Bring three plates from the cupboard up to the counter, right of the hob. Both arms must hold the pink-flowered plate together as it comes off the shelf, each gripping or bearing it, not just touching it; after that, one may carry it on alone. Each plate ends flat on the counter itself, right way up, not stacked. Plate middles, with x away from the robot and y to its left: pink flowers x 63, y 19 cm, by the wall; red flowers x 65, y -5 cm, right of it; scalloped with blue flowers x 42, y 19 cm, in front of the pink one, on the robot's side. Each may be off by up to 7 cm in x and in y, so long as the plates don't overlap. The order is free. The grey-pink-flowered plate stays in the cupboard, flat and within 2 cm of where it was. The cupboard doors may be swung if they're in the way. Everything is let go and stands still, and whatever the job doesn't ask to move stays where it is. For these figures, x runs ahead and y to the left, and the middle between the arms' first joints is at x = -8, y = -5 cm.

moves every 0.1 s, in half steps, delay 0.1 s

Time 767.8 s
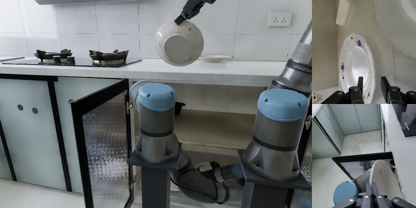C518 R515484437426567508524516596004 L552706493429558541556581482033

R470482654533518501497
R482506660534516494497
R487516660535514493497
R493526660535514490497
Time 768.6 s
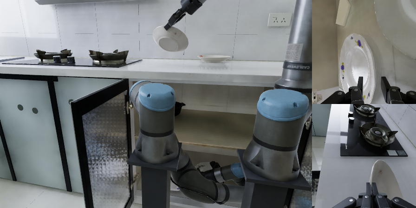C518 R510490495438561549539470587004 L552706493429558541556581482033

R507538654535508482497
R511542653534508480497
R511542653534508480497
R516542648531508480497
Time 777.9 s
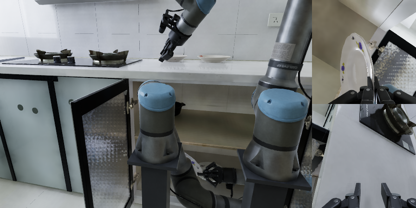C518 R505521468452566558516442580039 L555663458402505520486553417004

R524566360466490503500 L527416434531474534496
R531576370463496500500 L532422439534476534496
R548598398465508493500 L537432443538476532496
R555610416465514490500 L540436443541478532496
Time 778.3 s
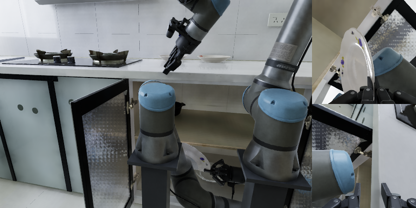C518 R511537443452578539514463592039 L561647445402479501485569429004

R565622441467522487500 L541452445541478530496
R566624448467524484500 L541462445542478528496
R571628455470530482500 L542478446538474524496
R575630456470532482500 L544484448534472520496
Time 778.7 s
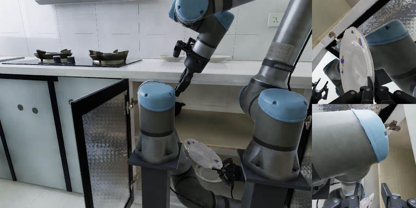C518 R522557434463588530525479594039 L567641436408466482481581445004

R579628457472534483500 L545492455524472516496
R581624459472534483500 L545492460520472511496
R582612463476536484500 L530494476510482507496
R581602467479536484500 L513496490504492501496
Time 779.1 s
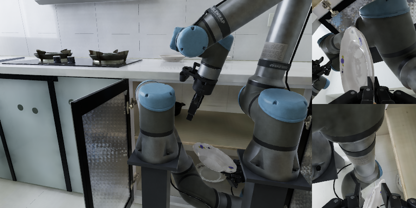C518 R539582426480596519546492588039 L575639429416462462483586453004

R578588470482536487500
R575580473482534487500
R571566477484532490500
R566560479487530490500
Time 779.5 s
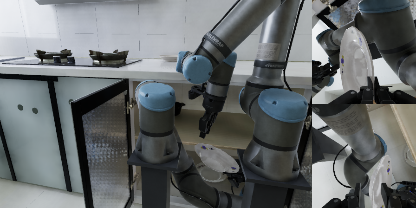C518 R550595422490599512562497578039 L575639429416462462483586452004

R540534486494518494500
R517516494497508497500
hold
hold
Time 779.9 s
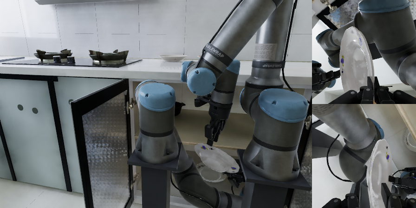C518 R555599420493599510568497573039 L575639429415462462483586452004

hold
hold
R499510499
R497520500
R497532503501498501500
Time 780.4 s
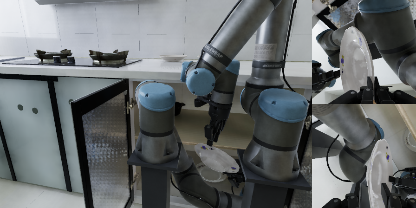C518 R555601420493599510568498573039 L575639429415462462483586452004

R497538503501498504500
R499536504
R497532503
R500522503
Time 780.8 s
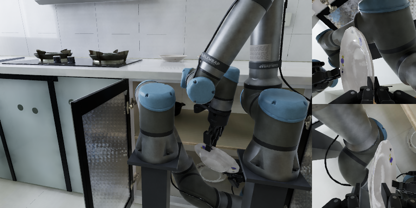C518 R554607421491599511568498574039 L575639429415462462483586452004

R499518501501500501500
R501508501
R503504500
R503500500500500500462
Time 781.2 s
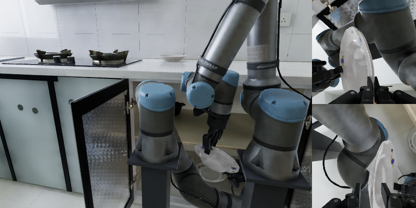C518 R554609421490599511568499574039 L575639429415462462483586452004

R503500500500500500462
R501500501500500500463
R501500501500500500480
R500500500500500500495
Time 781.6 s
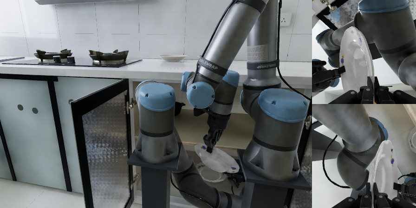C518 R554609421490599511568499574004 L575639429415462462483586452004

hold
hold
hold
hold
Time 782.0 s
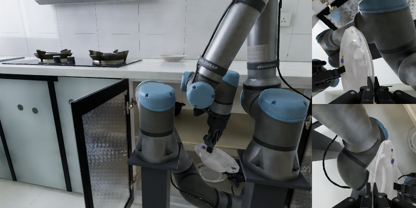C518 R554609421490599511568499574005 L575639429415462462483586452004

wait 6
L500500500500500500527
L500500500500500500527
L500500500500500500527
L500500500500500500515
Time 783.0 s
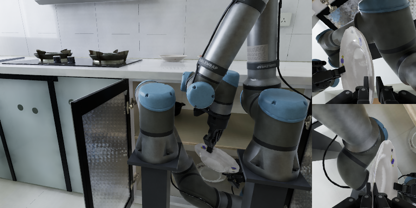C518 R554609421490599511568499574005 L575639429415462462483586452028

hold
hold
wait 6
R486488497
R470476493500502500496
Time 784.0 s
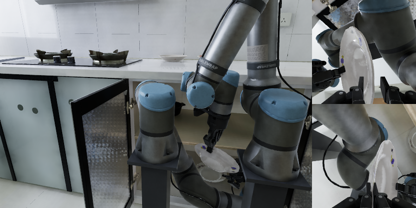C518 R554609421490599511568498574005 L575639429415462462483586452031

R463466492499514504496
R467464493496524507496
R475458494492540514496
R477456494489550517496
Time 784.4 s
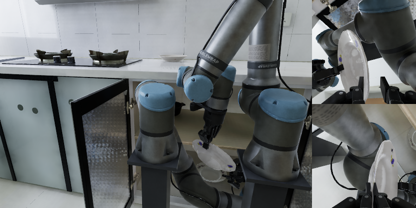C518 R548602419488599510577503564005 L575639429415462462483586452031

R477446492486560520496
R475440489484562521496
R463418480482558521496
R456402476480552523496
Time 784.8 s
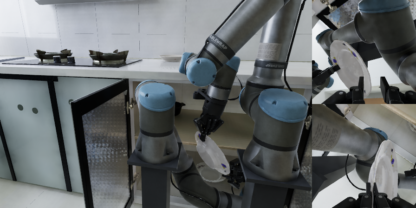C518 R543589417477597507595520525005 L575639429415462462483586452031

R448374473487524521496
R449358477496498518496
R458344489509468514496
R466344500517456511496
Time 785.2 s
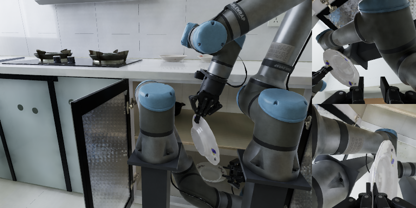C518 R535567413468595504592530524005 L575639429415462462483586452031

R480342506524448513496
R486340509527446516496
R493342510530444518496
R494348508531444520496
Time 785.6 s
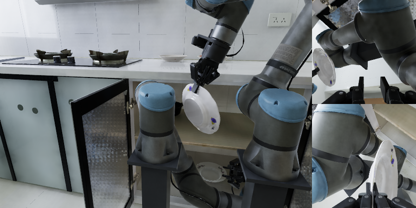C518 R532538415458591507575530559005 L575639429415462462483586452031

R494360506534444520496
R492372503534444520496
R483388503535444521496
R479398501537444523496
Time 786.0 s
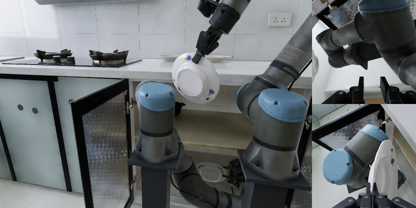C518 R531514416444583508545522587005 L575639429415462462483586452031

R472412506541446521496
R467418510544450521496
R466432525548456517496
R466440537551458514496
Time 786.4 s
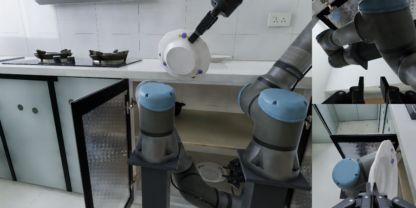C518 R526499418432572509513499599005 L575639429415462462483586452031

R468460567555466504496
R470474586558474499496
R476496617561484490496
R479506634562488486496
